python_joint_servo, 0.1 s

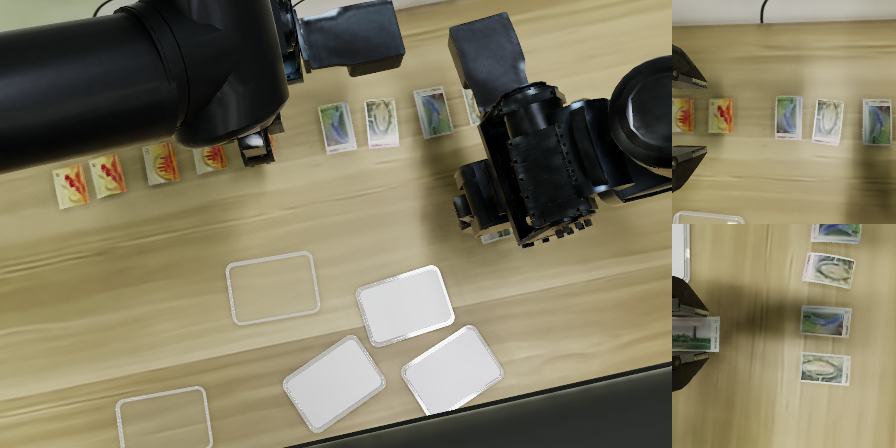R joints -45 -47 86 -104 -127 29 -66, 293 -146 52, 2 1 -100, 8 -100 -1, 29. L joints -73 15 -108 -85 42 64 -29, 413 52 70, 0 0 -100, -100 -1 0, 48. Camera 158 25 897, 18 -4 -98, -20 -98 0
right.servo_j([-0.782, -0.816, 1.493, -1.809, -2.222, 0.511, -1.149])
right.gripper.move(0.029)
left.servo_j([-1.272, 0.258, -1.883, -1.478, 0.734, 1.118, -0.500])
left.gripper.move(0.048)

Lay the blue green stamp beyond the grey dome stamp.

right.servo_j([-0.815, -0.842, 1.479, -1.747, -2.218, 0.558, -1.095])
right.gripper.move(0.024)
left.gripper.move(0.049)
